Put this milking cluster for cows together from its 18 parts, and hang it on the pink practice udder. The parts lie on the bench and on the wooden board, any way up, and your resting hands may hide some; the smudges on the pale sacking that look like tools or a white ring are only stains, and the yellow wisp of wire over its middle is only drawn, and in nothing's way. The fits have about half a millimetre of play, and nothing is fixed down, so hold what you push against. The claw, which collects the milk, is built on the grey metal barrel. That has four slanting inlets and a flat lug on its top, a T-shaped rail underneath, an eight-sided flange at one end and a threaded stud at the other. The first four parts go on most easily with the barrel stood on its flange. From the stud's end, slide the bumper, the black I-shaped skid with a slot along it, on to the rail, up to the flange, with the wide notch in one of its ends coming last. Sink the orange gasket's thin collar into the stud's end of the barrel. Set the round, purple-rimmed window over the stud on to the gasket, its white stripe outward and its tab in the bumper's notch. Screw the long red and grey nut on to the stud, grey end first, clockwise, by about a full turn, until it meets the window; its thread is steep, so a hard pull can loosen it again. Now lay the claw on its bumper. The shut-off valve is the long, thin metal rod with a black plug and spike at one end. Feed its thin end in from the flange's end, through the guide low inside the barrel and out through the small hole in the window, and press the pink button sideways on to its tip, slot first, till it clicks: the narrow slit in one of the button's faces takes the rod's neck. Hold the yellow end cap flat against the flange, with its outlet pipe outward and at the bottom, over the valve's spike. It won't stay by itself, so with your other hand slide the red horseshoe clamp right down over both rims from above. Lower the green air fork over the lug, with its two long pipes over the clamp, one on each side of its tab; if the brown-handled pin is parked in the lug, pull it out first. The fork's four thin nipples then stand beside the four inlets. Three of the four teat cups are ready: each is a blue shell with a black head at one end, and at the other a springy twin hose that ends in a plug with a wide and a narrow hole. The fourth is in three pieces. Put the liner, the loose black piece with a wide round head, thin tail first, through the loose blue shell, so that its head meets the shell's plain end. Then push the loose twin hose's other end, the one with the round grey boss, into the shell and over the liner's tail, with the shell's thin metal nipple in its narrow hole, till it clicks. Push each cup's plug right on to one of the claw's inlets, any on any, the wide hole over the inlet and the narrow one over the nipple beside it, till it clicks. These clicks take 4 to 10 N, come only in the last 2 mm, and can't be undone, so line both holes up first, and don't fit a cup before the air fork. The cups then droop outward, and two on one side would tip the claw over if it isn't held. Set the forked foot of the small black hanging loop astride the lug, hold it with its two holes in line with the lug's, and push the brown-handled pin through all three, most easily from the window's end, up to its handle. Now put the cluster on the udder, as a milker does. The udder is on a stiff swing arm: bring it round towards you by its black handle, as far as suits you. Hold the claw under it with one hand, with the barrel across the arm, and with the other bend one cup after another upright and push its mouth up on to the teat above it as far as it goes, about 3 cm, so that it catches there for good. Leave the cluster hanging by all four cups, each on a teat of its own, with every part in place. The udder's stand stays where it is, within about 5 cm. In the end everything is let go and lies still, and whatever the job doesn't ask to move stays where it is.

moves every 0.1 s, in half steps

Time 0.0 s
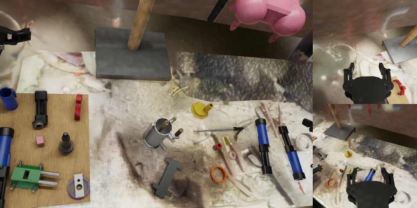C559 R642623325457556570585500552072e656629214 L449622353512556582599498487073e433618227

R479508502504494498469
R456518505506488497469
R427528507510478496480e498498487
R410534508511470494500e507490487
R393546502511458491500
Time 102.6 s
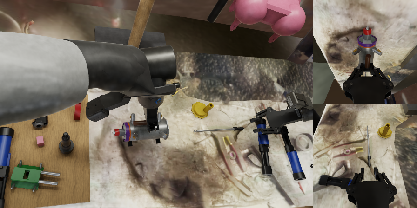C559 R628668333431571491486500599029e661583272 L537651316525597501481504598018e463553272

L501510501508514500490
L499506501504508498490
hold
hold
hold
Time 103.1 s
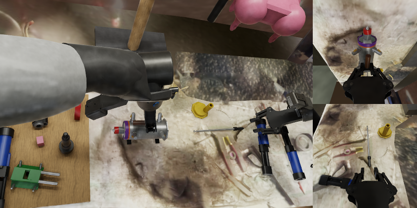C559 R628668333431571491486500599029e661583272 L537653316526596503488500599018e463553272

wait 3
L500510500
L501518501
L501520499
L501518499
L501516499
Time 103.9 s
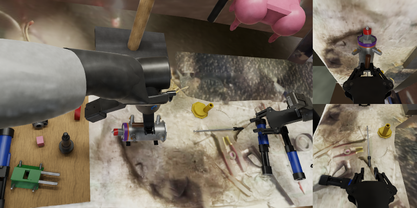C559 R628668333431571491486500599029e661583272 L537657316526596503488500599018e463555273

L501512499
L501506501
L500504503
hold
hold
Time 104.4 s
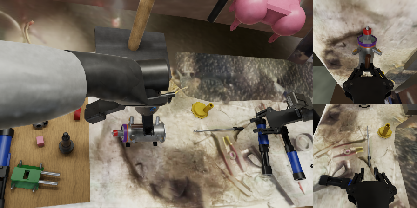C559 R628668333431571491486500599029e661583272 L537658316526596503488500599018e463556273

hold
hold
L501502501
L501504501
hold
hold
hold
hold
L500502500
L500504500
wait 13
R494506500500500497492 L499500499
R490512502500500497492 L499498499
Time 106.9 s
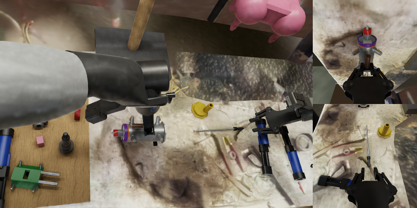C559 R628669334431572491487500599025e661584272 L537659316526596503488500599018e464556273

R482518499500498500495
R479524499
R477526498500496500500
R477524495
R483520495
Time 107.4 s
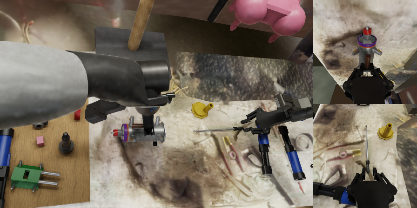C559 R622674334431572491486499599022e659585274 L537659316526596503488500599018e464556273

R487518493
R491512495
R494508494
R497504497
R500504497
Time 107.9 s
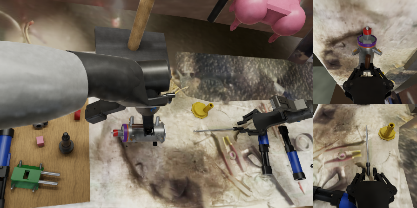C559 R620676334431572490485499599022e658586275 L537659316526596503488500599018e464556273

hold
hold
hold
R500500497499500499477
R500500497499500499477
R500500500500500500488
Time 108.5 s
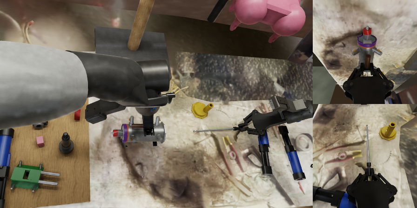C559 R620677333431572490485500599008e658586275 L537659316526596503488500599018e464556273

R501500501500500500493
R500500500500500500493
R499500499500500500493
hold
hold
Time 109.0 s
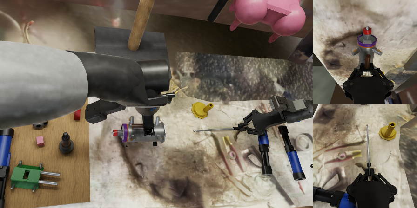C559 R620677333431572490485500599008e658586275 L537659316526596503488500599018e464556273

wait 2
R503488500
R503480500
R500466500
R497460500
R490462496511500503493
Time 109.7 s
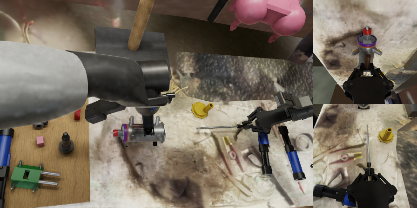C559 R620670333432572491486498599008e661583271 L537659316526596503488500599018e464556273

R484472490521500504493
R473492477536500506493
R461508471547500509493
R460512464543500510493
R463510470537500511493
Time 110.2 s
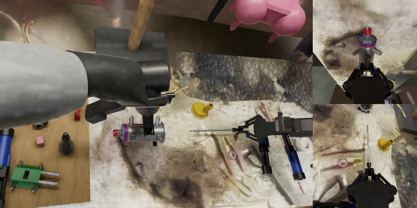C559 R614671329428568517488464592008e671580255 L537659316526596503488500599018e464556273

R470508477528500508493
R478508476520500505493
R486504486513500504493
R490504490509500503493
R496502496
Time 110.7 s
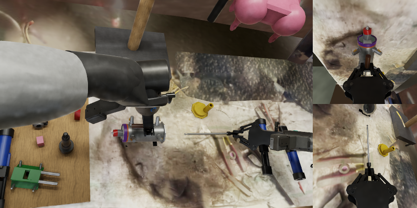C559 R610672326426562527490450586008e674581248 L537659316526596503488500599018e464556273

R497500494
hold
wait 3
R499502501
R496506502500500503493
R484508502
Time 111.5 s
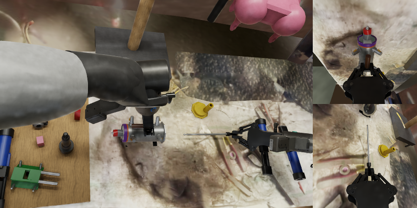C559 R609673326426561528490449586008e674581249 L537659316526596503488500599018e464556273

R476508499
R465502497
R459500494
R456500494
R457498495
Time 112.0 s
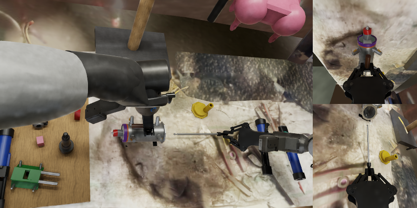C559 R601673325426561528491450586008e673581251 L537659316526596503488500599018e464556273

R457498495
R457498495e499510504
R456498494e497512506
R456500494
R460500495
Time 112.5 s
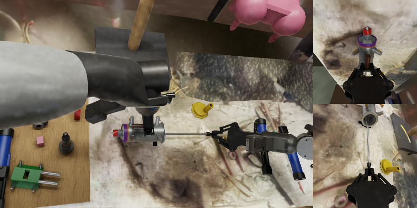C559 R591673324426561528491450586008e672583252 L537659316526596503488500599018e464556273

R466498495
R474498498
R477500498
R484500499
R490500499
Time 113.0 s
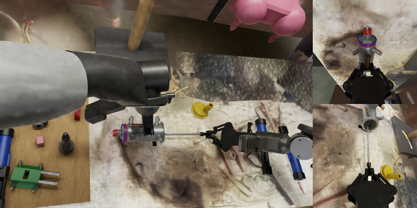C559 R586673324426561528490450586008e672583254 L537659316526597503488500599018e463556273

R493500499
R496500499
hold
hold
R494498500499500501508
R489496500500498500500
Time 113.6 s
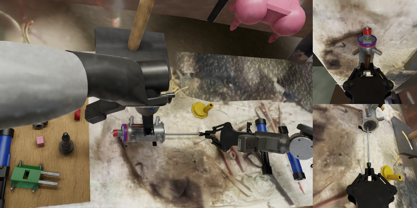C559 R585673323426561527490450586008e671583255 L537659316526596503488500599018e463556273

R479498499
R472498498
R465498497
R460498495
R459498494
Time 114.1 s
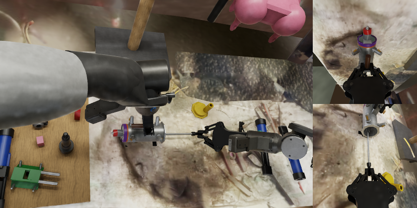C559 R578673323426561527490449586008e670583258 L537659316526596503488500599018e463556273

R459498494
R460500495
R460498495
R463498495
R467498496
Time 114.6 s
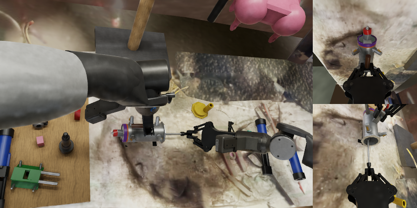C559 R569673322426561527490449586008e668584262 L537659316526596503488500599018e463556273

R476500496e494512506
R480500498e497512503
R486500497
R491498497
R496498499
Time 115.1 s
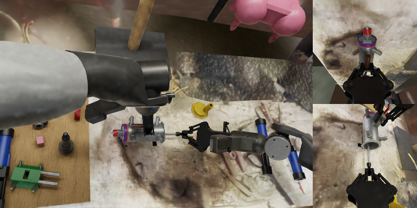C559 R566673321426561527490450586008e667586263 L537659316526596503488500599018e463556273

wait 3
R500498500
hold
R496498499
R489498497
R480500498
R474500498
R480500498
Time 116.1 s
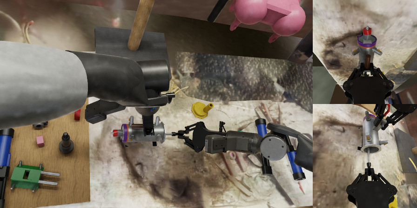C559 R562673321426561527489449586008e666586265 L537659316526596503488500599018e463556273

R483500498
R490500499
R493500499
hold
hold
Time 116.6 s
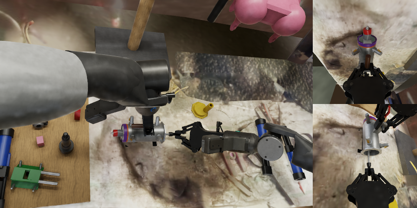C559 R560673321425561527489449586008e665587267 L537659316526596503488500599018e463556273

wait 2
R496500499
R490500499
R479500496
R472500495
R470498496
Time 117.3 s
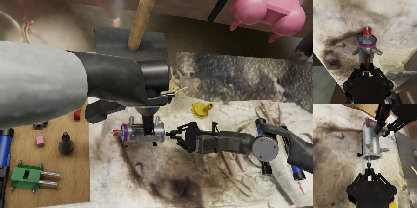C559 R556673320426561527490450586008e663588269 L537659316526596503488500599018e463556273

R470498496
R476500496
R480500498
R487500499
R493498499
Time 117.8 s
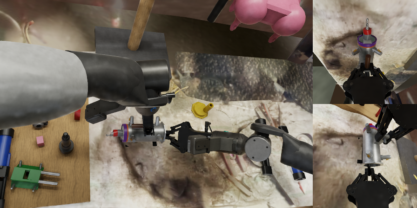C559 R551673319425561527490450586008e661588272 L537659316526596503488500599018e463556273

hold
hold
hold
hold
R500500500500500500514
R500500500500500500512
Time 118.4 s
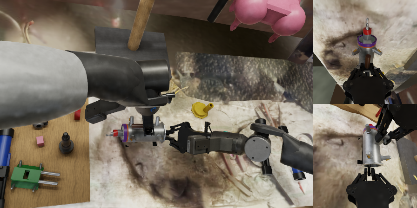C559 R551672319425561527490450586015e661588272 L537659316526596503488500599018e463556273

R501502501500500500508
hold
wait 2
L500500500500500500514
L500500500500500500512
L500500500500500500510
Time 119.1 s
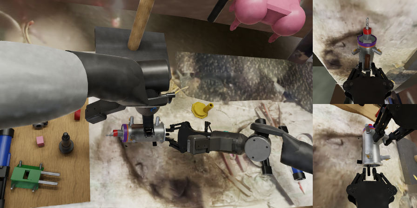C559 R551672319425561527490450586020e661588272 L537659316526596503488500599028e463556273

hold
hold
hold
R510492496500500500512 L496488499500500500505
R518484493499500499512 L493476499500500500505
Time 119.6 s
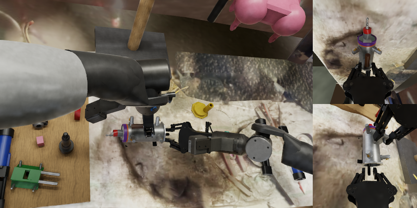C559 R552672319425561527490450586027e661588271 L537657316526596503489500599031e462555272

R525468491496498504508 L486458503497496494500
R524456490493498510500 L482444507496494490500
R504446498481496523500 L476440519494484472500
R479438502470490537500 L475442523492474456500
R473446513468490542500 L464454523492466453500
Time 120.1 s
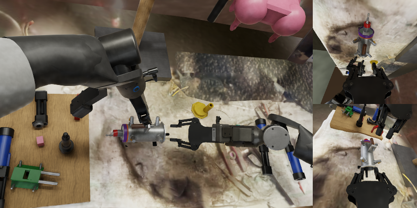C559 R552660316415550514493462592031e665586267 L533645319544590502479507598033e452554266

R476462510468490539500 L468460516491464455500
R476478508468488539500e468548530 L465468513492460459500
R475488509467488540500e458562532 L464472515495456462500
R478500509468492536500 L459478514494454466500
R480506509474492530500 L455482512492454468500
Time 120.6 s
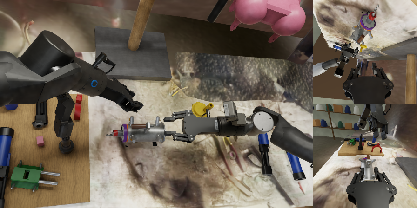C559 R545653318401514493492490599031e655598275 L523635324570568522448527581033e432565248

R486512506481494523500 L451488514492452470500
R487514505485496519500 L448494514492448473500
R493510502489496512500 L447498512491448478500
R496508502494498506500 L444500510490450479500
L442504511488448480500
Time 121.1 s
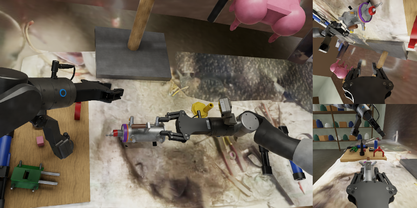C559 R542655318401501489489499599031e648606278 L509633329566555551425546547033e424572232

L439508511487446482500
L441512507487448485500
L441516507486448486500
L442520503483448486500
L443520501481448488500
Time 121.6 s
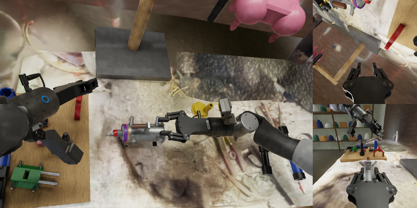C559 R542655318401501489489499599031e648606278 L493636333542556571420560500033e421576222

L446520498480450489500
L448520497479450491500
L450520494477450492500
L459520491476452491500
L466520487476454491500e503506523
